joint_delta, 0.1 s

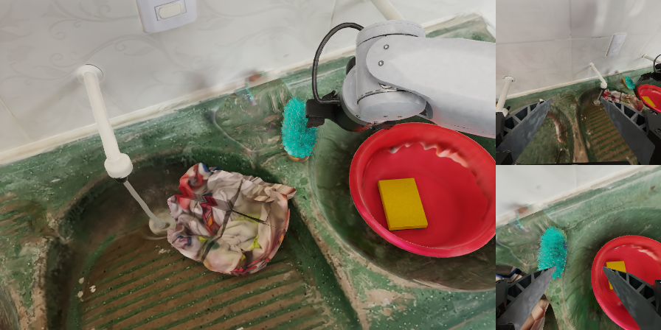R joints 5 -29 -17 -103 153 19 -67, 475 -276 87, 33 -11 -94, -38 -92 -2, 76. L joints 3 26 -28 -137 -117 51 10, 357 288 335, 78 -25 -58, -29 -96 2, 83. Camera 114 36 729, 47 -19 -86, -37 -93 0

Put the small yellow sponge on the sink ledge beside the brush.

R498652477401425532546503
